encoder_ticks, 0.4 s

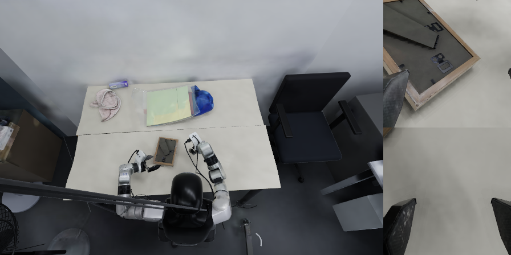R joints -75 -13 15 23 21 92 10, 375 -32 62, 40 25 -88, 54 -84 1, 61. L joints -15 51 15 1 -35 41 -65, 281 189 83, 45 -79 -41, -72 -59 36, 81. Camera -120 -19 1192, 49 1 -87, 2 -100 0
1198,1906,2221,2307,2290,3096,2159,61,1880,2623,2214,2056,1649,2515,1307,81

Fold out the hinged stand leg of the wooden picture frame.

1149,1942,2192,2386,2359,3097,2056,62,1878,2610,2210,2052,1644,2520,1315,81
